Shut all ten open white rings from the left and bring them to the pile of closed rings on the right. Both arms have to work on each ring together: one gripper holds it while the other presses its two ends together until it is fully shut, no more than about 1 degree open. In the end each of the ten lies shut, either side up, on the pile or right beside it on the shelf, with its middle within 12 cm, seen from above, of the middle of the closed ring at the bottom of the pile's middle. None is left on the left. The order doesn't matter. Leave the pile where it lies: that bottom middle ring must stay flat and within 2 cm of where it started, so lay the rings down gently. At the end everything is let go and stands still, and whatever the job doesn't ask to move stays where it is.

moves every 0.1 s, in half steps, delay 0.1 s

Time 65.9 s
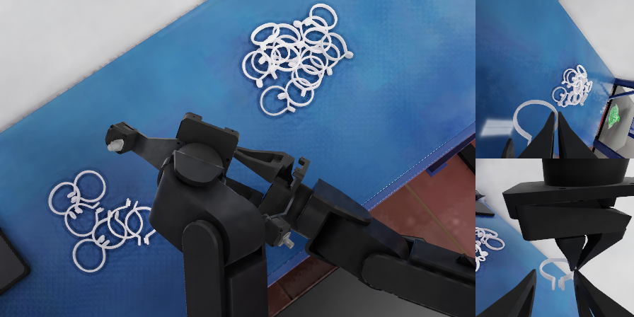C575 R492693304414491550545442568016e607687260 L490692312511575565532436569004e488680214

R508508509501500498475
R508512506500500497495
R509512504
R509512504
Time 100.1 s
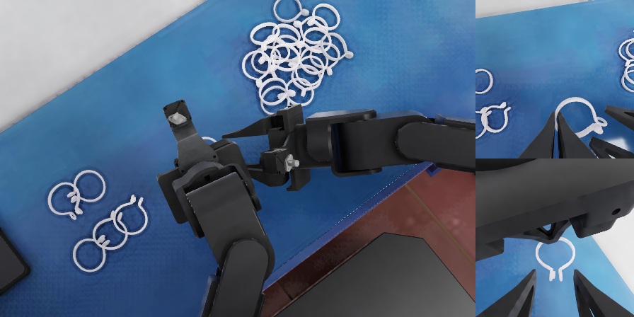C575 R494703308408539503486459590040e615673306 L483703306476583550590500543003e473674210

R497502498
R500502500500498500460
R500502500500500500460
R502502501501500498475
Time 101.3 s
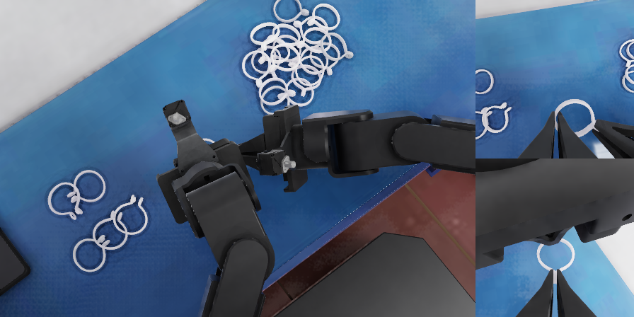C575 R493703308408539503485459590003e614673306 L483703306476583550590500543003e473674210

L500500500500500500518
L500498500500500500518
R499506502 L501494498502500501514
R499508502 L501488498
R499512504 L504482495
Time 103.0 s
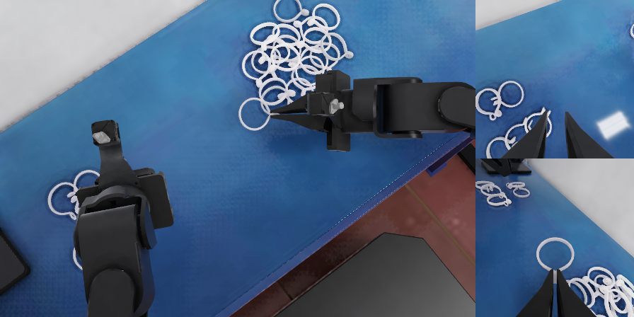C575 R512707326410542512504481598003e630668306 L461704298502585552599491511019e453658196

R555506551485520496498 L388516476494512501500
R555508553487518498498 L383520473493510502500
R555508553486518499498 L386522472493512500500
R557512555486520499498 L390524473491510498500
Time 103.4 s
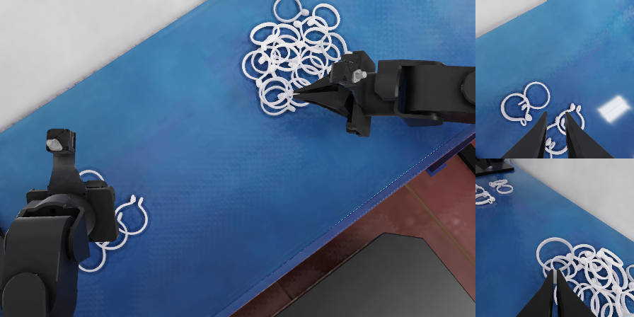C575 R519707332411543516514491599003e634667305 L448706296512585551599488497019e447651195

R561522555486518495498 L390530473490508500500
R558524553488514496498 L405534477491508498500
R552520551492514497498 L414532478491506498500
R540516540495510496498e515496494 L433522483493500500500
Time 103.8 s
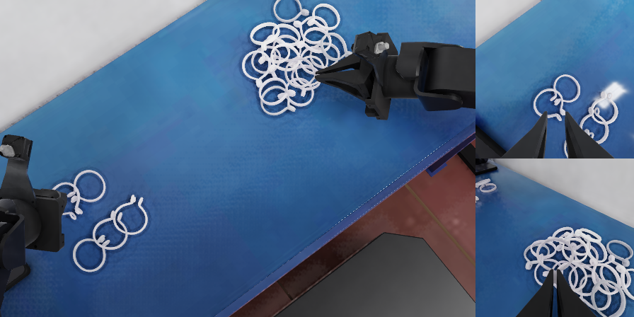C575 R528710341414547521523499597003e638665304 L433710293519587546598486486019e442645200

R532520527497506498498 L459522492496494502500
R527520528 L488524503
R523522522 L500524507
R523520522 L497520508
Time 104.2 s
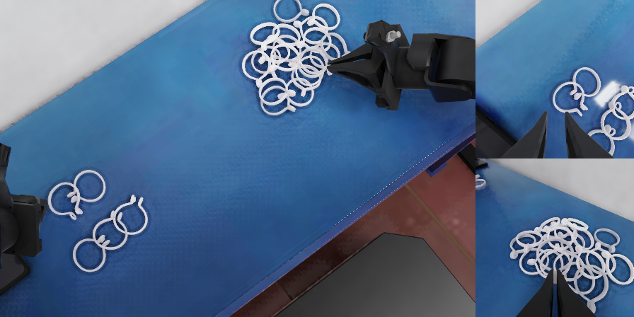C575 R531713343414547521524500597003e639664304 L432714294519587546598485487019e442644202

R520514523 L490516503
R519510522 L486510499
R517508518 L487510500
R514506515 L489512504
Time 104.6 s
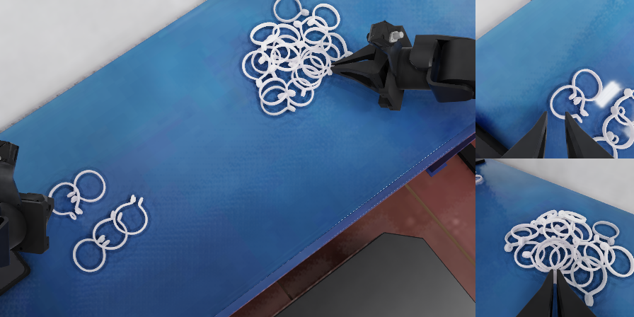C575 R532715344414547521524501597003e639664304 L432716294519587546598485487019e443645204

R512508514 L492514507
R512508514 L491512506
R510506513 L489506502
R509502512 L486502499
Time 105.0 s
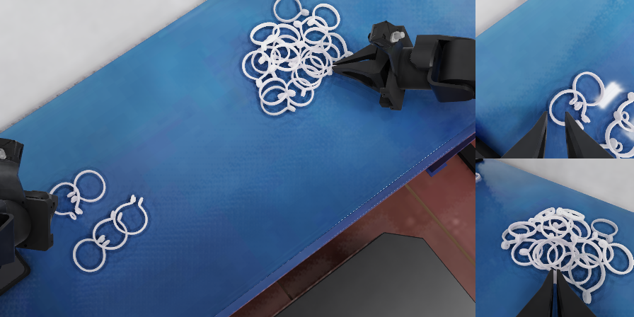C575 R533716345415547521525501597003e639664304 L433718295519587546598485487019e443646206

R507500510 L486500499
R507500510 L486500499
R507500510 L486500499
R506500509 L490500497
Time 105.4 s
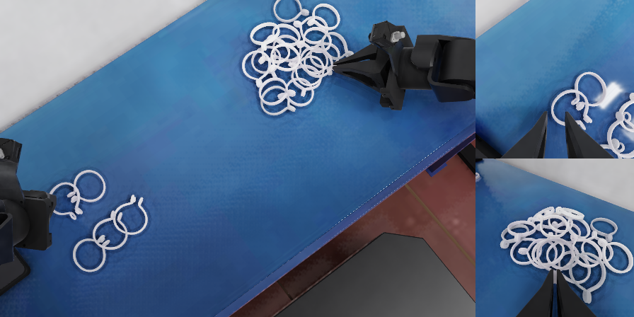C575 R534716345415548522525501597003e640664304 L431717295519587545598486488019e443646206

R504498508 L494502498
R501498506 L497502498
R499498504 L497502498
hold
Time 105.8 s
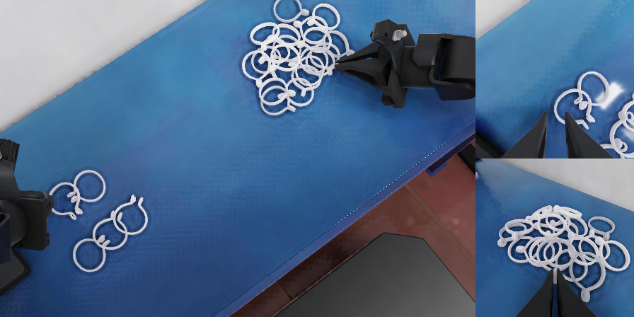C575 R534716346415548522525500597003e640664304 L431718295518587545598486488019e443645206

hold
hold
hold
R500500500500500500516 L499506502
R500500500500500500516 L502512504498502499500
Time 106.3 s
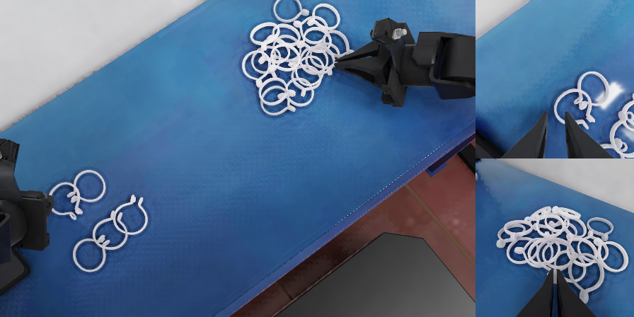C575 R534716346415547522525500597005e640664305 L431718295518587546598486488019e443646207

R500502500500500500514 L504518508
L508522516
R505494496 L512518514
R511486496 L508514509
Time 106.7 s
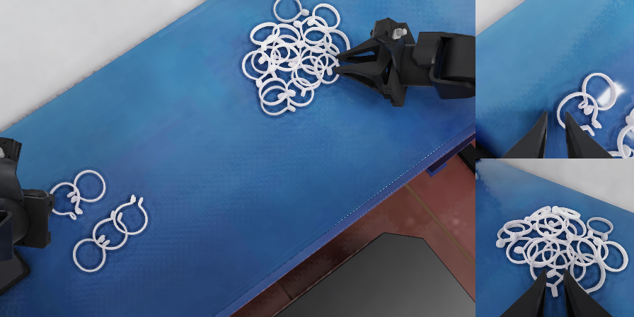C575 R534715346415548523525500597018e641663305 L431721297519588545598486487019e443646209

R518472493 L502506504
R524462485 L502504504
R508466469503500500523 L503504502500500500481
R491470458507502500523 L506504502501500498481
